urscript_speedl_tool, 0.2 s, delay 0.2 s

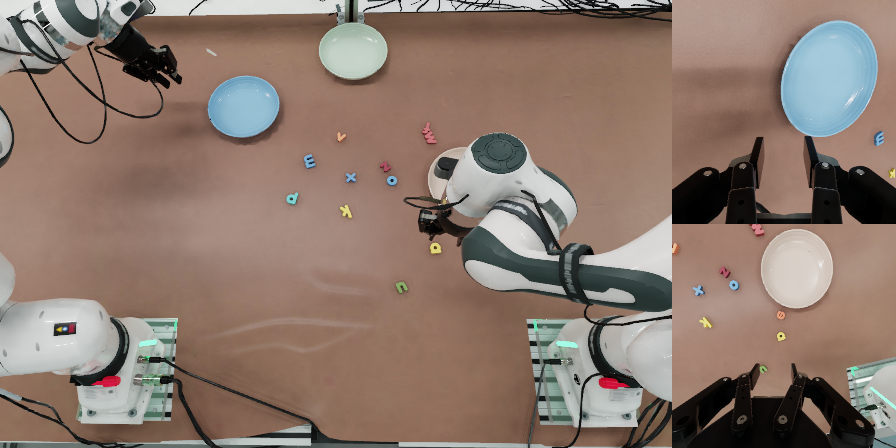R 215 867 267, 1 100 -2, 97 -2 -25, 55. L -426 882 685, 39 92 -3, 92 -39 0, 36. Camera 1044, -2 94 33, 100 2 0

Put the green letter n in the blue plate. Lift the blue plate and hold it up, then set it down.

speedl(in_tool([-0.074, -0.039, 0.055, 0.01, 0.02, 0.03]), a=5) # right
rq_move(115) # right
speedl(in_tool([0.009, -0.017, 0.050, -0.05, -0.01, 0.02]), a=5) # left
rq_move(165) # left
